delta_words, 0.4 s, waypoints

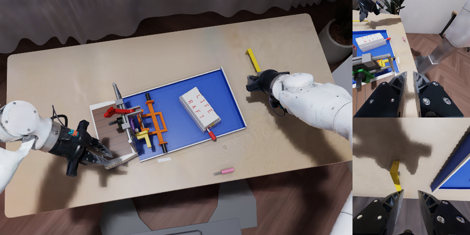R 273 932 469, -22 76 61, -94 0 -33, 32. L -191 801 147, 67 71 -19, -8 -18 -98, 11. Camera 999, 0 95 32, 100 0 0

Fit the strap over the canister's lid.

R right 29 down 3 away 19 tipaway 4 cw 2 tipleft 1 close 1 L right 0 open 1
